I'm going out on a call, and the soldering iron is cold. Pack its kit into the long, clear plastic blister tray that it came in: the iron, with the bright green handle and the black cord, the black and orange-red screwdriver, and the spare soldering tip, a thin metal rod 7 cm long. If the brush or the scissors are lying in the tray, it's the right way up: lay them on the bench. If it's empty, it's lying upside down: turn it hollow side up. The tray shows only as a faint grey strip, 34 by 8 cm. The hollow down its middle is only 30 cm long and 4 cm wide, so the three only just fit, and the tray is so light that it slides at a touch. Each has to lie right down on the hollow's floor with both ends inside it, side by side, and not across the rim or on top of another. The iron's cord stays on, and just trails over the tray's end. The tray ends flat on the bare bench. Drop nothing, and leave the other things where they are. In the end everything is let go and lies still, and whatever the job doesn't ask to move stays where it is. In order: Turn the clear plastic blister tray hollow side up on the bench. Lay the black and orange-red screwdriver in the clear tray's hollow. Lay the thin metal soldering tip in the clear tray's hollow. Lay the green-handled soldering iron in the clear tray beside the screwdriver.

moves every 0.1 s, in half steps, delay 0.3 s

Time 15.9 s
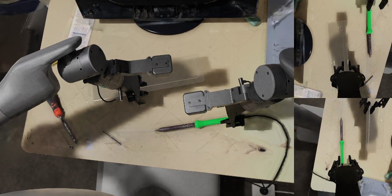C574 R510700281466594495483499599034e572607220 L460705301529596503512500401018e371635265

R500502497 L496520495500500503514
L499512496500500503514
R500502497e502492506 L499506496498500501511
R500502497e502492506 L498504497
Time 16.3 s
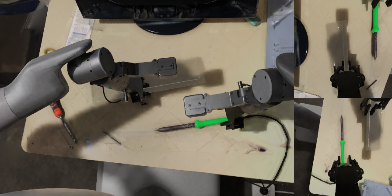C574 R511703280466594495484499599034e572609221 L461711302526596504513500401019e374636265

L498504497
L498504497
L498504497
hold
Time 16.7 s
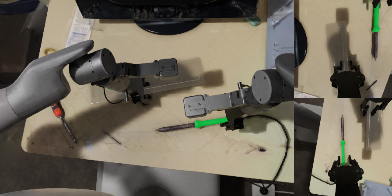C574 R511703280466594495483500599034e572608221 L461711301526597503513500401030e374637265

hold
hold
hold
L500490500
